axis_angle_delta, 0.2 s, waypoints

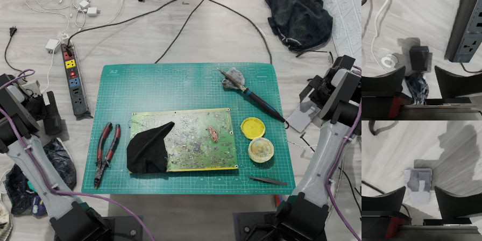R 453 -518 -196, 20 -21 -96, -73 -68 0, 86. L 427 547 -182, 29 9 -95, 32 -95 1, 87. Camera -15 9 721, 42 1 -91, -3 -100 -2

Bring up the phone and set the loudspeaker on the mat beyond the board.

right position: -0.1 0.7 -0.5; rotation: 0.37 0.74 0.57 1.1; gripper: 8.7
left position: 0.3 0.4 -2.9; rotation: 0.36 -0.78 -0.51 1.2
